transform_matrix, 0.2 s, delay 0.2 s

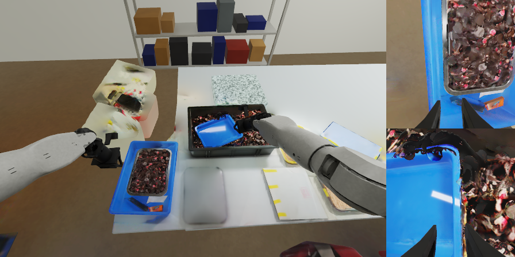R 839 -171 85, 55 34 -77, 37 -92 -14, 31. L 569 380 154, 13 -21 -97, -5 -98 20, 22. Base. Camera 158 61 848, 66 1 -75, 0 -100 -1
right matrix: 0.750 0.375 0.545 0.839 0.210 -0.917 0.340 -0.171 0.627 -0.140 -0.766 0.085; gripper: 0.031
left matrix: 0.991 -0.048 0.125 0.569 -0.020 -0.978 -0.209 0.380 0.133 0.205 -0.970 0.154; gripper: 0.022
base: 0.000 0.000 0.000

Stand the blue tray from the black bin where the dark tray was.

right matrix: 0.749 0.377 0.546 0.846 0.211 -0.916 0.342 -0.169 0.628 -0.141 -0.765 0.075; gripper: 0.032
left matrix: 0.991 -0.048 0.126 0.569 -0.020 -0.978 -0.209 0.380 0.134 0.205 -0.970 0.154
